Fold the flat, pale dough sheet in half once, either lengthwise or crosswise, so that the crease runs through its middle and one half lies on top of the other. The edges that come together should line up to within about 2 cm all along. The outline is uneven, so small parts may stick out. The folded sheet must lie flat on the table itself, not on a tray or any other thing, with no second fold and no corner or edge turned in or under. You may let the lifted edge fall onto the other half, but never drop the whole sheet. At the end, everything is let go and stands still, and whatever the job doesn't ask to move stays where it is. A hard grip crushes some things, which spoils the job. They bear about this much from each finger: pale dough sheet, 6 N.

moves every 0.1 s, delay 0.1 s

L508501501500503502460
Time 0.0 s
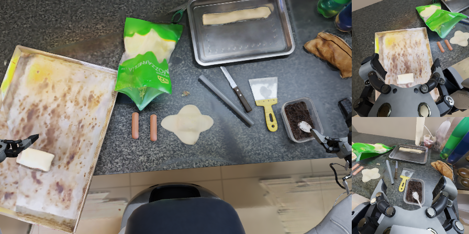C580 R609707287463526589592501539121e587729181 L385702280528558576593502464121e390709172

L517501501500506504460
L530503502500510507460e488483489
L539505502499513509460e483477488
L549511500497517512460
L555511502498519513474
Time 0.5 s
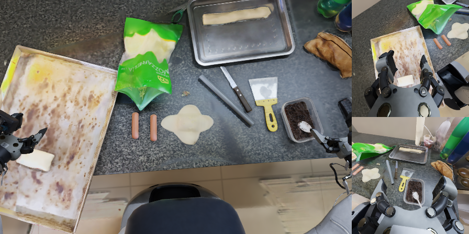C580 R609707287463526589592501539121e587729181 L399703281533562571586511450055e386703171

L558511501499520513489e479475509
L558511501499521513500e475469514
L557516498498520514500
L556515499499520514500
L556516499499520513500
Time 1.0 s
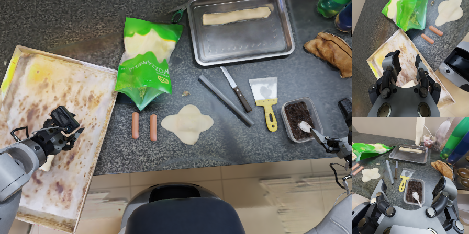C580 R609707287463526589592501539121e587729181 L427710282539572557559528424037e376692179

L555517498499520514500
L553519497499520515500
L552521497499521516500e518533564
L562522499500523515500e534554572
L568519501501524513500e541543572
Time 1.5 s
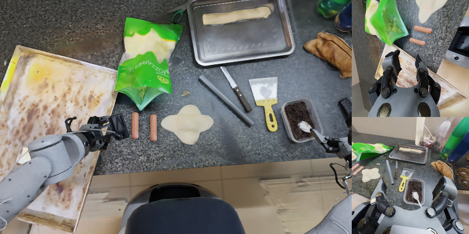C580 R609707287463526589592501539121e587729181 L452720281536584541523535409037e373684203

L561521499500522512500
L554524498499520512500
L552528496499520512500
L550530497499520512500e538498545
L545535497499520513500e538494541
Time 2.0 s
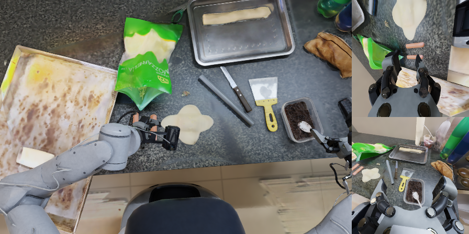C580 R609707287463526589592501539121e587729181 L481734280529592527479534408037e395699231

L540538498500520514500
L533539497499517512500
L526538497499515510500
L515533498499511507500e519493515
L509528497499507505500e511489513
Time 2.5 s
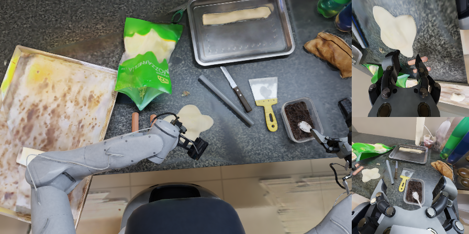C580 R609707287463526589592501539121e587729181 L497753278517597519446525420037e412700244

L501519503501504504500
L502514500
L501507499e501494504
L501503498e500492505
hold
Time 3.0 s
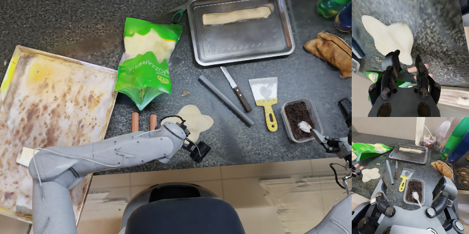C580 R609707287463526589592501539121e587729181 L499761278515597518441523423037e415697247

hold
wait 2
L501502501
L502504502
L503504502e503487509
L503503500e502482512
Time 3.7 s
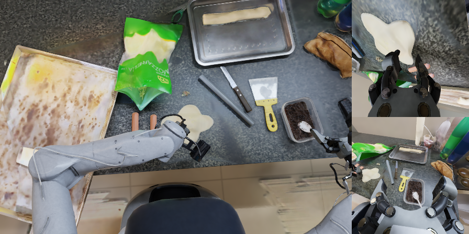C580 R609707287463526589592501539121e587729181 L499762279514597518442523422037e415695248

L501501503
L502503501
L503505500e504488508
L503503500e504484510
L500502502
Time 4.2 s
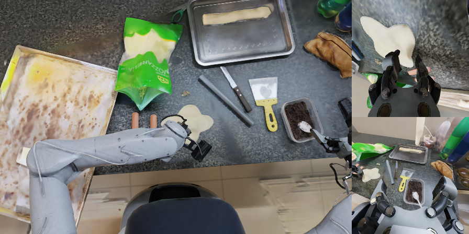C580 R609707287463526589592501539121e587729181 L500763279515597518442523422037e416690251

L502504501
L502505500
L502504499e503492505
L502504499e503490506
L500503501
